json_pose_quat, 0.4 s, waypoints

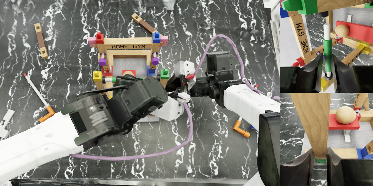R 316 -86 99, -6 98 -18, 100 5 -2, 20. L 299 -2 226, 68 -24 -69, -71 -1 -70, 13. Camera 61 -27 803, 34 0 -94, 4 -100 2
{"right": {"position": [0.316, -0.086, 0.099], "rotation": [0.469, -0.532, -0.554, -0.436], "gripper": 0.020}, "left": {"position": [0.299, -0.002, 0.226], "rotation": [0.188, -0.620, 0.678, -0.346], "gripper": 0.013}}

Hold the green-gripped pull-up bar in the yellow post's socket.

{"right": {"position": [0.313, -0.074, 0.099], "rotation": [0.470, -0.526, -0.558, -0.436], "gripper": 0.008}, "left": {"gripper": 0.000}}
